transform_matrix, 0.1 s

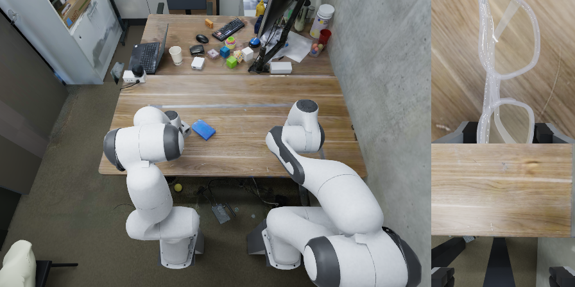R 329 -252 296, -2 -3 -100, 1 -100 3, 78. L 447 280 63, -6 4 -100, 75 -66 -7, 42. Camera -122 47 1192, 46 2 -89, 0 -100 -2
right matrix: 1.000 0.010 -0.024 0.329 0.009 -0.999 -0.030 -0.252 -0.024 0.030 -0.999 0.296; gripper: 0.078
left matrix: 0.660 0.749 -0.056 0.447 0.751 -0.659 0.045 0.280 -0.003 -0.072 -0.997 0.063; gripper: 0.042

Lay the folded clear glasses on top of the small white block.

left matrix: 0.620 0.775 -0.121 0.442 0.784 -0.616 0.074 0.327 -0.017 -0.141 -0.990 0.092; gripper: 0.039
